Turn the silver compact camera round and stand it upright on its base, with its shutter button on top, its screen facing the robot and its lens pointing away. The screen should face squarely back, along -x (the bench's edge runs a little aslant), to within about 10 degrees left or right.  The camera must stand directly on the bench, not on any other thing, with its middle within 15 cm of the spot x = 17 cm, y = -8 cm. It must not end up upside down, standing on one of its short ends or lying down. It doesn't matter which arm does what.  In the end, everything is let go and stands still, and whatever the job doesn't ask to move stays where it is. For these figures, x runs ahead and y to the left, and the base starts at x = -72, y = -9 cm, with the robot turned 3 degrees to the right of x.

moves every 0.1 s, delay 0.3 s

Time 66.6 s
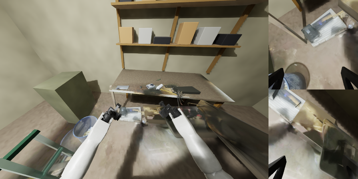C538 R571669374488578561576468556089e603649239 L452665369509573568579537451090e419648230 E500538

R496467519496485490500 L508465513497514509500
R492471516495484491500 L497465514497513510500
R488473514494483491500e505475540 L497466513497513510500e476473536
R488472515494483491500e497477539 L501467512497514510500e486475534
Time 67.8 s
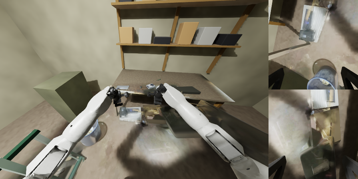C538 R552643387490597524507476597089e609620284 L466632378514590542517540410090e406623269 E500538

R480474513494484493500e493456534 L508467511496514508500e496460532
R482471513494483491500e488454533 L509468511496513508500e496457532
R484467516493482491500e481454533 L508468510495515509500e498455531
R484467515494483492500e480456530 L503466512496513509500e499457528
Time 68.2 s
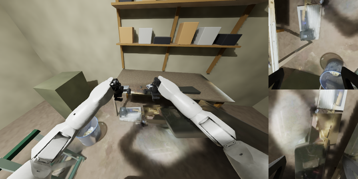C538 R544636391496599514483486598089e604607296 L471622381511594533494534406090e406612280 E500538

R481470513495485493500e479461525 L502467512497512508500e499459525
R484480508497490495500 L501474509498508505500e497465518
R488487504498494498500 L499482506499505503500
R493497499498497499500e499488505 L495491503
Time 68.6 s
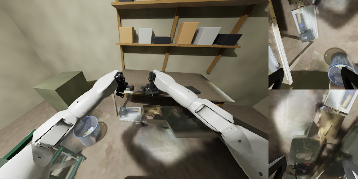C538 R541627396507600505463497593089e599594305 L476614383507596526473527408090e407600290 E500538

R498503498e503491502 L495501500e495494500
L495505499e495496499
R501498501 L495503499
L495499501
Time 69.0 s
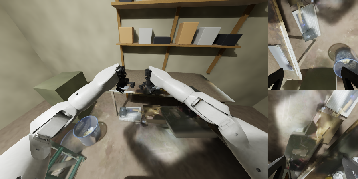C538 R536624396509600503456501590089e596588309 L477609384506597525467526409090e407592294 E500538

R498500499 L496499501
R498501499 L496500501
L496500500
L496501500
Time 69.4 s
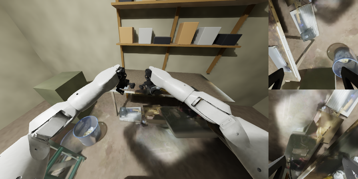C538 R537623397509600504457500590089e596587309 L477610384505597524467525409090e406592294 E500538

L496501500
L496501500
L496501500
L497500500
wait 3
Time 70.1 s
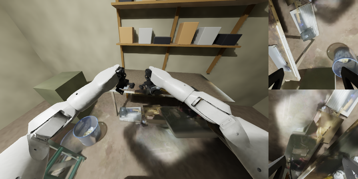C538 R537623397509600504457500590089e596587309 L476610384505597524467525409090e406592294 E500538

B504498500
B509497500
B514495500
B517494500
B518493500
B519493500
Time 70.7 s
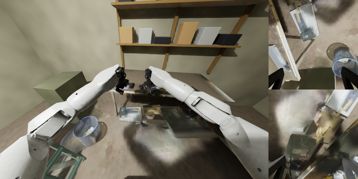C538 R537623398509600504457500590089e597587310 L476610385505597524467525409090e406592294 E500538

B519493500
B519493500
B519493500
B518493500
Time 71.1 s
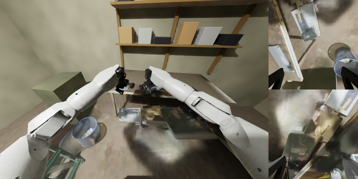C539 R537622398509600504456500590089e597585311 L476608385505597524468525408090e407590294 E500538

B518492500
B518492500
B519492500
B519493500
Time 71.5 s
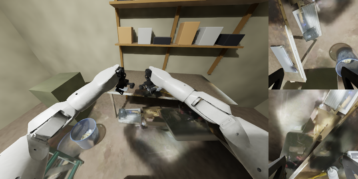C538 R538622397509600504456500590089e598585309 L477608384505597524468525409090e407590293 E500538

B519493500
B519493500
B519493500
B519493500
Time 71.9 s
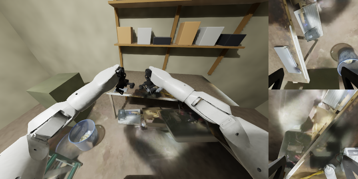C538 R538621399509600504457500590089e597584311 L477607386505597524467525409090e406589296 E500538

B519493500
B518493500
B518492500
B518492500
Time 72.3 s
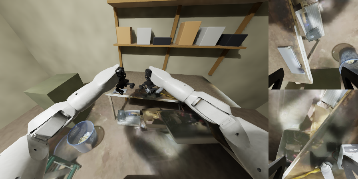C538 R537626400509600504457500590089e596589312 L476612387505597524468525409090e406594297 E500538

B518492500
B519493500
B519493500
B519493500
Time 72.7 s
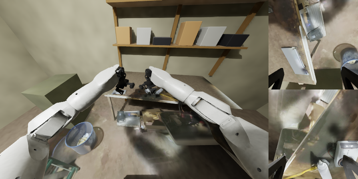C538 R542626394509600504457500590089e600589305 L480612381505597524467525409090e410594291 E500538

B519493499
B519493500
B519493500
B518493500
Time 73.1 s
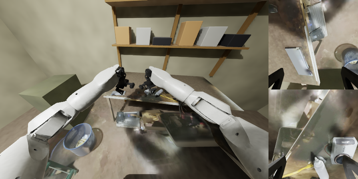C538 R538621396509600504457500590089e597584308 L477607383505597524467525409090e406589293 E500538

B518493500
B518492500
B519492500
B519492500
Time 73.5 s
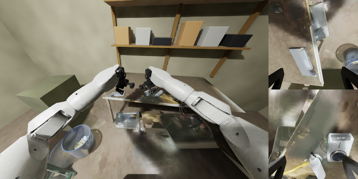C538 R537622399509600504456500590089e597585311 L476608386505597524468525409090e406590295 E500538

B519493500
B519493500
B518493500
B518493500
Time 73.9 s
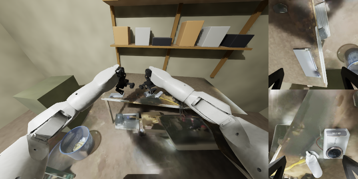C538 R537620401509600504457500590089e596583313 L476606388505597524467525409090e405588298 E500538

B518493500
B519493500
B519493500
B519493500
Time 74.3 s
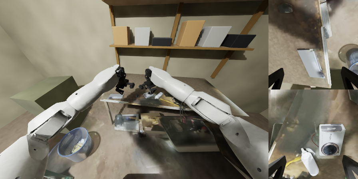C538 R533623401509600504458500591089e592586312 L472609389506597524466525409090e401591299 E500538

B519492500
B519492500
B519492500
B519493500
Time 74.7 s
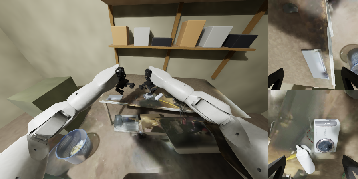C537 R536622400509600504457500590089e595585312 L475608388505597524467525409090e405590297 E500538

B518493500
B518493500
B518493500
B519493500
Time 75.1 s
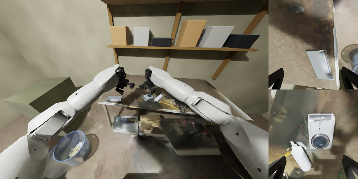C538 R539622398509600504457500590089e597586309 L477609385505597524467525409090e406591295 E500538

B519493500
B514494500
B509496500
B505497500
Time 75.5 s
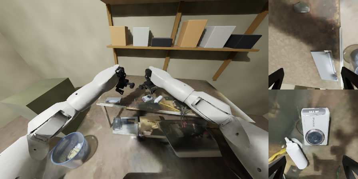C538 R534622399509600504457500590089e593586310 L473609386505597524467525409090e403591295 E500538

hold
hold
hold
hold
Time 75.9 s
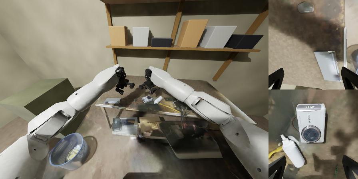C538 R536620398509600504457500590089e595584310 L474607385505597524468525409090e404589294 E500538

R501508499
R500515498
R500528497500499500500e508501497
R502537495e510501497
R506531496
R505521501500500501500
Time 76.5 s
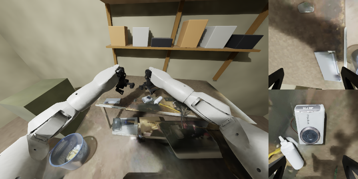C538 R534626398507600505456499590089e596585310 L474607385505597524468525409090e404589294 E500538

R503518502
R502517500e503497500
R502516498e504494501
R503510500
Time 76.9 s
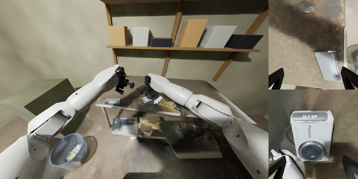C538 R536636397507600505456499590089e597586308 L474607385505597524468525409090e404589294 E500538

R502503504
R503501503
R502504501e503492502
R501506501e503491502
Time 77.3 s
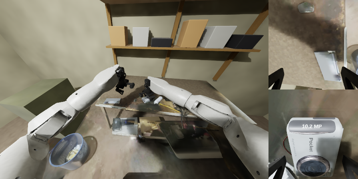C538 R535642396507600504455500589089e598586308 L474607385505597524468525409090e404589294 E500538

R503504502
R503502504
R502502502
hold
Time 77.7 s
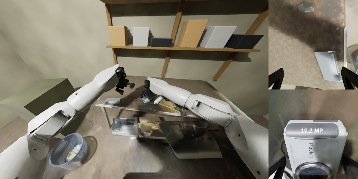C538 R535645396507600504454500589089e598585309 L474607385505597524468525409090e404589294 E500538

Re502495501
Re502495501
R501498501
R501497502
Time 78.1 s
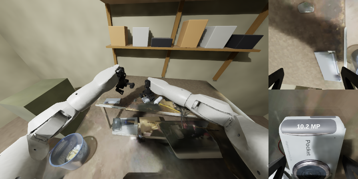C538 R536646397507600504455500589089e598584309 L474607385505597524468525409090e404589294 E500538

R502498501
hold
hold
hold
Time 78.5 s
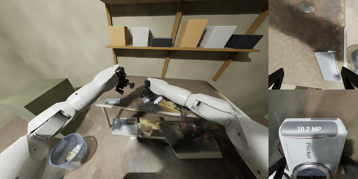C538 R536646397507600504455500589089e598584309 L474607385505597524468525409090e404589294 E500538

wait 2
R500500500500500500492
R500500500500500500492
R500500500500500500485
R500500500500500500485
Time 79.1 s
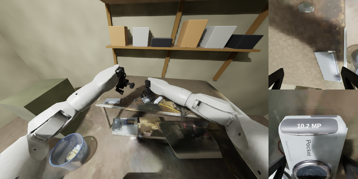C538 R536646397507600504455500589085e599583309 L474607385505597524468525409090e404589294 E500538

R500500500500500500485
R500500500500500500485
R500500500500500500485
R500500500500500500492
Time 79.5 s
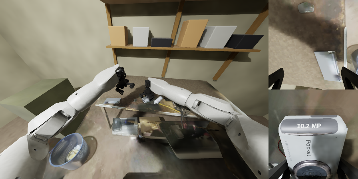C538 R536646397508600504455500589063e599583309 L474607385505597524468525409090e404589294 E500538

R500500500500500500492
R500495500500500500492 L501501500501501499492
R500489500 L503500500502502499492
R500477501501499500490 L506501500503506498485e490491497
